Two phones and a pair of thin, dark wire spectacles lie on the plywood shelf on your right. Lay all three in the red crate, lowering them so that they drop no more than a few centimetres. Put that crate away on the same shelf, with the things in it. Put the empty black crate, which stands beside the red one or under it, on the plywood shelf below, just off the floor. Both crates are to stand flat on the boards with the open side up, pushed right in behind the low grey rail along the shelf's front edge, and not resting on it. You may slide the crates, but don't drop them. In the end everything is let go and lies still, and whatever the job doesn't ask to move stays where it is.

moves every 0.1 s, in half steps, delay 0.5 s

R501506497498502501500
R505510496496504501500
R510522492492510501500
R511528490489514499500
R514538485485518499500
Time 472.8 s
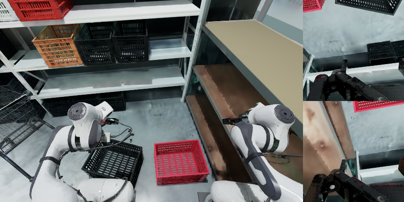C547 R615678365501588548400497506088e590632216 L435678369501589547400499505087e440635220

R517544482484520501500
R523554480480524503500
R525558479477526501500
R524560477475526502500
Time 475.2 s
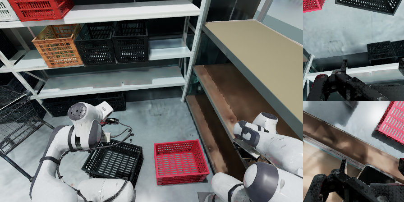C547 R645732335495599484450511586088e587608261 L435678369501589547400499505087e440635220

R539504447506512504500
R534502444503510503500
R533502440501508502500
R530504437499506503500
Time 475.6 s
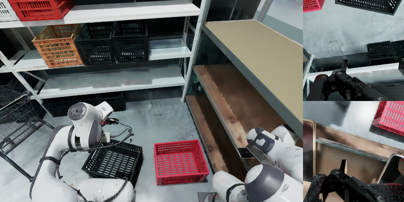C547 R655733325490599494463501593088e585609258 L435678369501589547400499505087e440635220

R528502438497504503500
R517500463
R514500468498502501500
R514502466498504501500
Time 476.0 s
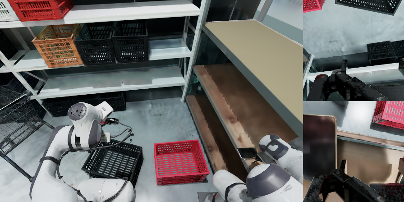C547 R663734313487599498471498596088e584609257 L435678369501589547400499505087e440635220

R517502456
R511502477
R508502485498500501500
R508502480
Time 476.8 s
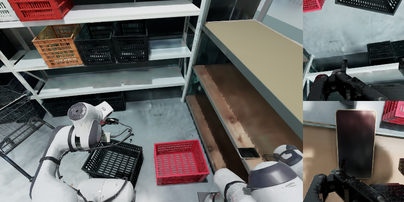C547 R669734299486599497475499597088e584609258 L435678369501589547400499505087e440635220

R506500485
R508500485
R503500491
R501502496
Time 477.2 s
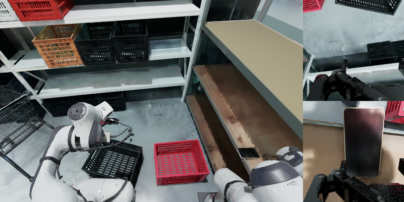C547 R671734295485599497476500597088e585609258 L435678369501589547400499505087e440635220

hold
hold
R504510501499500498500
R509520503
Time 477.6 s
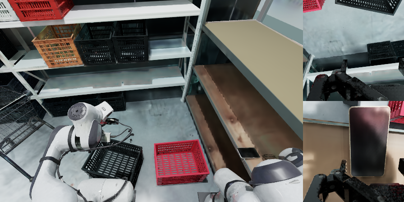C547 R672734293484599496477500597088e585608259 L435678369501589547400499505087e440635220

R512534504501500496500
R513536506
R510532505501500496500
R508524504
R505520503
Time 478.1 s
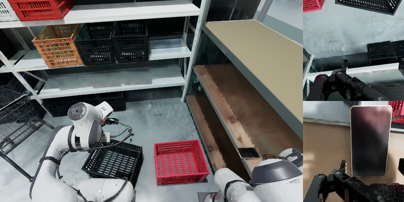C547 R673736293485599496477500597088e587608260 L435678369501589547400499505087e440635220

R503516501
R503512501
R501510502
R501514502
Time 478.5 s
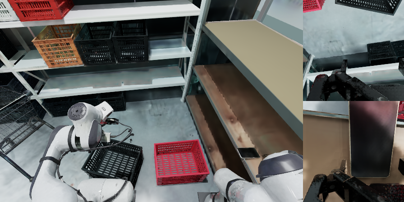C547 R675742294488599496477501597088e592607263 L435678369501589547400499505087e440635220

R501516502
R500514500
R500506500
hold
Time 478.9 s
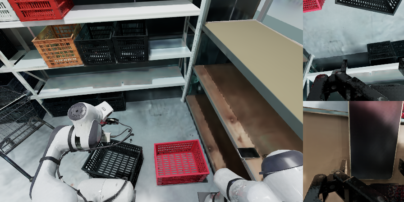C547 R675745293488599496477501597088e595606265 L435678369501589547400499505087e440635220

R501500502502500499465
R501500502502500499465
R499500503502500499467
R498500501500500500476
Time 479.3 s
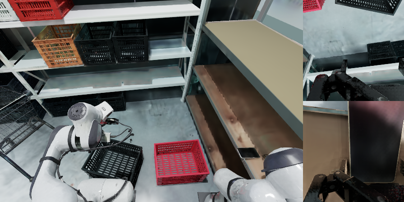C547 R675747293488599496477501597088e597606266 L435678369501589547400499505087e440635220

R498500501500500500477
R500500500500500500477
hold
hold
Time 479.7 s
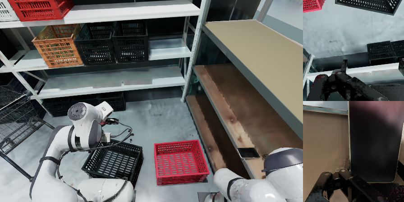C547 R676747293488599497477501597076e597606265 L435678369501589547400499505087e440635220

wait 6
R498494501
R497488499
R496476499
R494468500
R485458507
R477454512498502501490
R465456520496506501490
R460464526492508503490
R453474535491512505490
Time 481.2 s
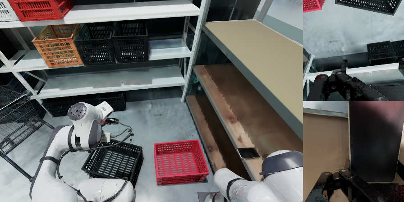C547 R675745294488599497477500597076e593607263 L435678369501589547400499505087e440635220

R448482541490514508490
R444490540490514508490
R444494540487516506490
R444498540488518508490
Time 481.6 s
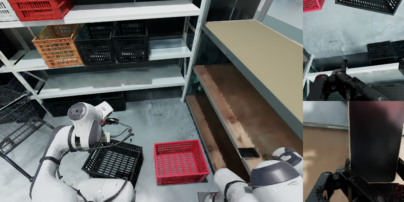C547 R669736298487599496479501598076e584609258 L435678369501589547400499505087e440635220

R446496539488516508490
R448496539488516508490
R446496539486516509490
R444498542486516509490
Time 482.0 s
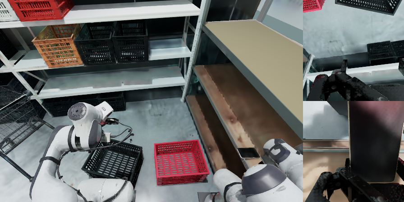C547 R657733306481598491489508599076e581610257 L435678369501589547400499505087e440635220

R446498541488518508490
R446496541488518508490
R446496539488516508490
R444498542488516508490
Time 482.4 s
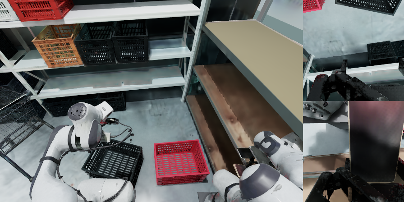C547 R644733315473595484502517598076e582609259 L435678369501589547400499505087e440635220

R444498542488516508490
R450506538489516506490
R456512538489516504490
R463528534492514501490
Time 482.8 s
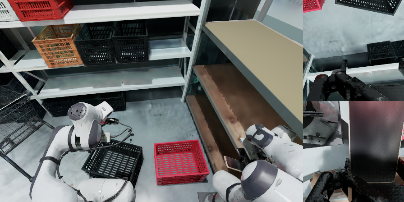C547 R632733323465591480514526595076e585608262 L435678369501589547400499505087e440635220

R468536532492514496490
R475550527495512491490
R479558524496512489490
R482564523496512489490
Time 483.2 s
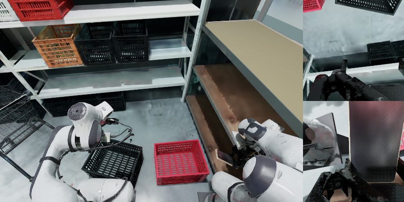C547 R620735330458588477524535591076e589607268 L435678369501589547400499505087e440635220

R482564523496510489490
R483564525496510487490
R484564522496510487490
R484566520496512487490
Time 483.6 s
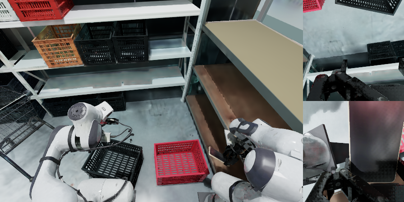C547 R615744336461589477534537586076e593606275 L435678369501589547400499505087e440635220

R484566522496512487490
R482564523496510487490
R483564525496510487490
R485564524496510487490
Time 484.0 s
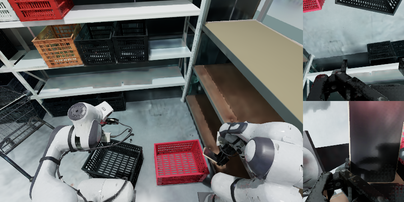C547 R611758340467592476544537582076e598606287 L435678369501589547400499505087e440635220

R485566524496510487490
R483564525496510487490
R485564524496510487490
R486564522496510487490
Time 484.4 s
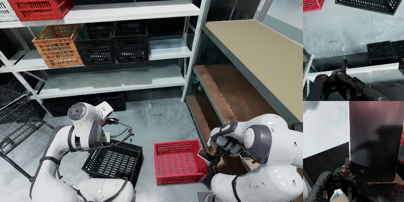C547 R608770343473593476553535577076e604609299 L435678369501589547400499505087e440635220

R485566524497510486490
R485566524497510486490
R484566522496510487490
R484566522496510487490
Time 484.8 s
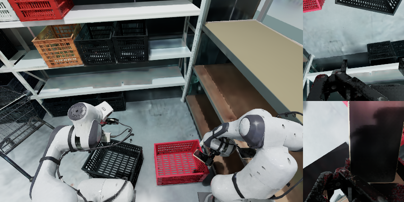C547 R604785348481595474564532570076e609618317 L435678369501589547400499505087e440635220

R485564524496510487490
R485564524496510487490
R485566524496512489490
R483566525496512489490
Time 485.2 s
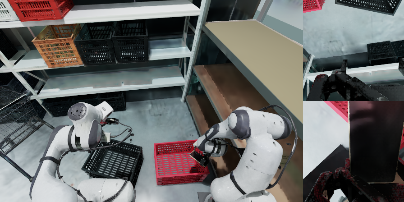C547 R601797351487595473571528565076e607627330 L435678369501589547400499505087e440635220

R482566521496510487490
R482566521496510487490
R483566518496510489490
R488568515497508492490
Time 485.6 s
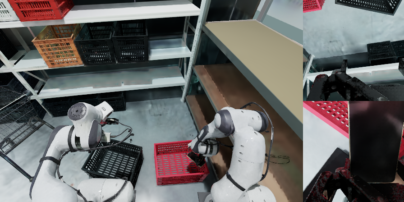C547 R597812356495595470579522557076e598641343 L435678369501589547400499505087e440635220

R491568511497508492490
R489568504496506495490
R488570502497504497490
R491570499499506498490
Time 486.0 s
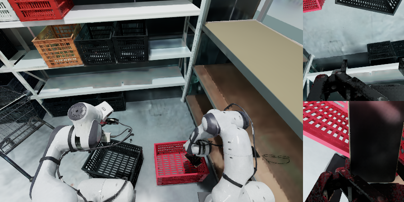C547 R594824359501595468584516551076e590653350 L435678369501589547400499505087e440635220

R494570500
R491570497500504500490
R489572498
R491572499498504501490
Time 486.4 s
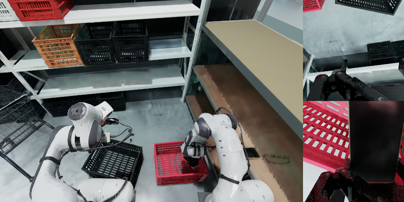C547 R592838360504594466588513547076e585667355 L435678369501589547400499505087e440635220

R491572497
R491572497
R491572499500504500490
R491572499
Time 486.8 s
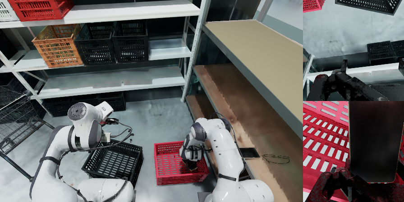C547 R591852359504594465589512544076e583681357 L435678369501589547400499505087e440635220

R491572499
R491566499
R494558500
R496538501
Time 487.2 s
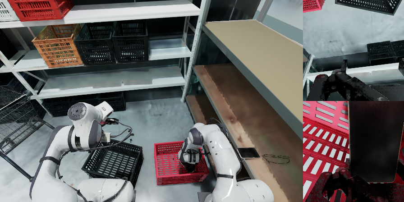C547 R591868358504594465590512542076e583697356 L435678369501589547400499505087e440635220

R496530501
R496528499
R495530497
R497526497
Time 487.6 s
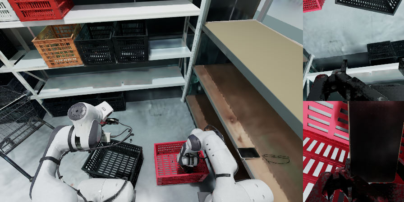C547 R590882358504594465590512542076e582710354 L435678369501589547400499505087e440635220

R496512499
R496510501
R497512499
R499518498
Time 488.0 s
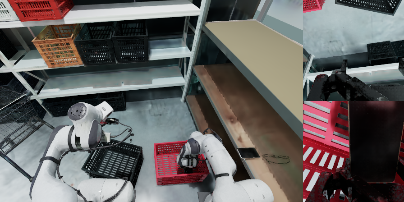C547 R589888358504594465590512542076e582716352 L435678369501589547400499505087e440635220

R497518499
R496516499e509514495
R496508499
R497504499
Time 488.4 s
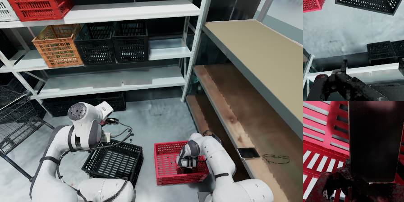C547 R589890358504594465590512542076e582719351 L435678369501589547400499505087e440635220

R498502501499500503514
R496502499499500503512
R495502497501502502512
R496502499501502502506
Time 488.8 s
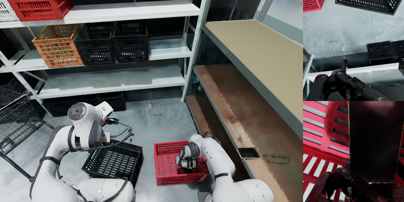C547 R589893357504593465590512542076e583722350 L435678369501589547400499505087e440635220

R497502497
hold
hold
hold
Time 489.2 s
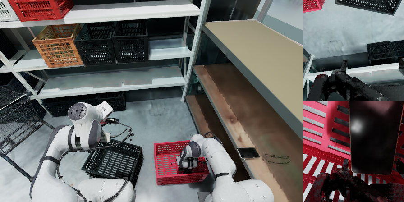C547 R590893358504593465590512541088e585722350 L435678369501589547400499505087e440635220

hold
hold
hold
hold
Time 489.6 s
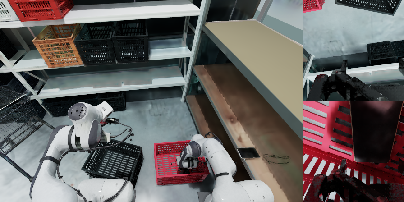C547 R589893357503594465590513541088e586722350 L435678369501589547400499505087e440635220

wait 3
R498490501
R499482503
R499460503
R501446502
R500428500e476426523
R500418500e473416520
R498402501
R498392501
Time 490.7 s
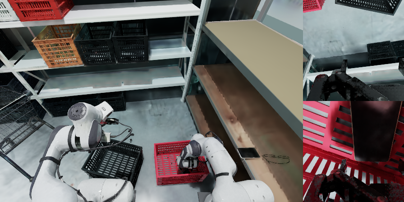C547 R589890358503594465590513541088e585717351 L435678369501589547400499505087e440635220

R503388501
R503390501
R502392499
R503392497500498500500
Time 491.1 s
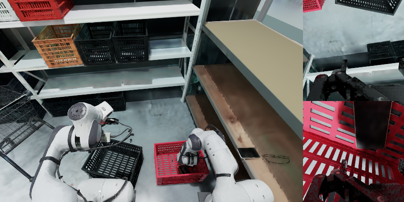C547 R588874359503594465590513542088e583702355 L435678369501589547400499505087e440635220

R510394499500492500500
R516394497501490502500
R526398495503486503500
R532398494506482504500e508400461
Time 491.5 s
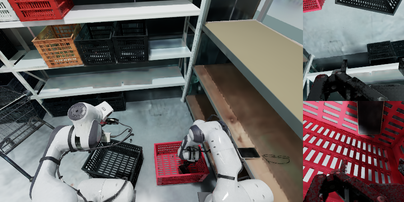C547 R588851360503594465590513541088e581680356 L435678369501589547400499505087e440635220

R539400491508478506500e515404457
R541402490509474508500
R545404489509472508500
R549404490510474509500
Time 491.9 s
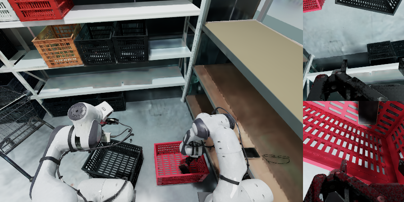C547 R590832361504594467587513547088e582661352 L435678369501589547400499505087e440635220

R549404490510474509500
R547404488511472507500
R544404487509472508500
R542404488509472508500
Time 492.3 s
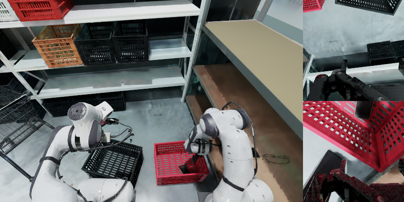C547 R598812360504596473577514563088e586642343 L435678369501589547400499505087e440635220

R549404488507474508500
R549404483506476506500
R544406481504478507500
R544406479504480505500
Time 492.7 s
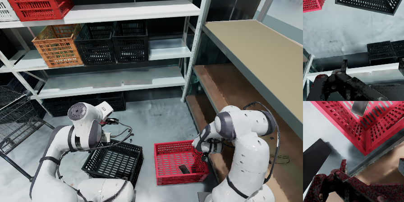C547 R609789359503598483559512580088e595622325 L435678369501589547400499505087e440635220

R545406476503482503500
R542406475503482503500
R542410473501484504500
R544414475501484504500
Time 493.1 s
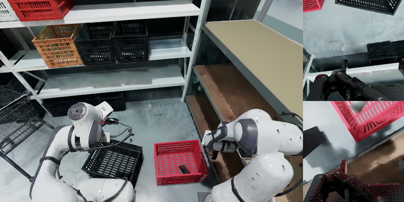C547 R618772358501599488544510589088e601611305 L435678369501589547400499505087e440635220

R547430478501482504500
R548440480502482506500
R553460482502482506500
R554470486504480505500
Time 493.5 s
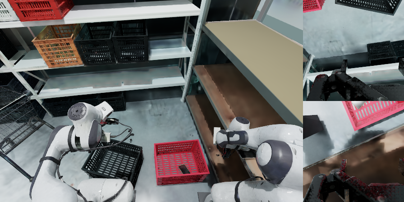C547 R629749354500600492530508595088e604606276 L435678369501589547400499505087e440635220

R553490488504480507500e519504487
R546498491504482507500e520504496
R536502494504484507500
R516502499501490504500
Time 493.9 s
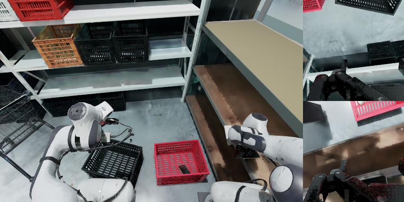C547 R641736350499600494517506598088e604608261 L435678369501589547400499505087e440635220

R513504500501494504500
R513504500503492503500
R517504501503492503500
R510504499501494504500
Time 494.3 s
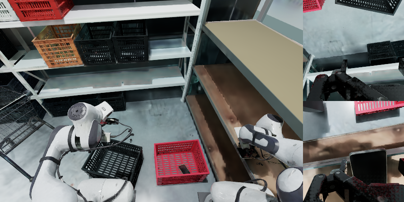C547 R651735348496600497504503600088e606608258 L435678369501589547400499505087e440635220

R509504501501494504500
R509504501501494504500
R509504501501494504500
R509504501501494504500
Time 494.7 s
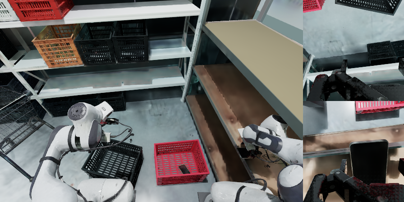C547 R655735347495600498499502600088e608608259 L435678369501589547400499505087e440635220

R504502501
hold
R492502503
R492502503
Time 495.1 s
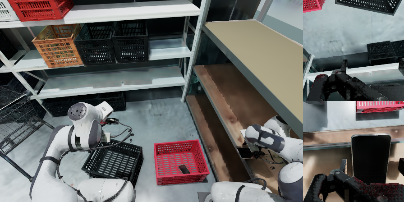C547 R658736347494600499495501600088e609608261 L435678369501589547400499505087e440635220

R494500502
R496500501
hold
hold
